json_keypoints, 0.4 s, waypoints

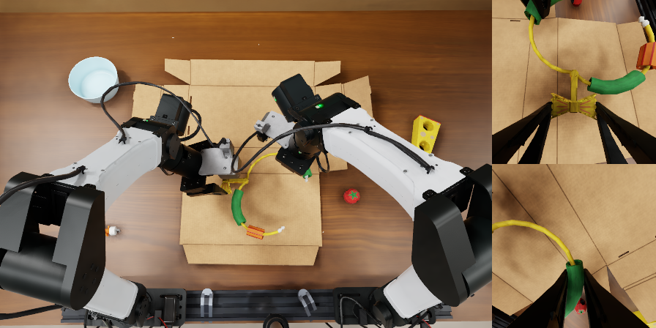R 307 -78 77, 9 7 -99, 82 -57 4, 22. L 262 79 64, -10 -61 -79, -100 7 7, 61. Camera 65 30 788, 30 0 -95, -1 -100 0
{"right": {"points": [296.8, -85.8, 196.4, 290.3, -66.0, 76.4, 324.7, -90.0, 77.9]}, "left": {"points": [274.0, 151.4, 159.0, 222.0, 81.5, 67.1, 302.4, 75.7, 61.6]}}

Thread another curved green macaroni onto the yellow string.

{"right": {"points": [300.3, -84.8, 196.5, 295.0, -64.9, 77.1, 324.7, -82.4, 77.8]}, "left": {"points": [274.0, 151.4, 159.1, 227.3, 81.1, 66.8, 297.1, 76.0, 62.0]}}
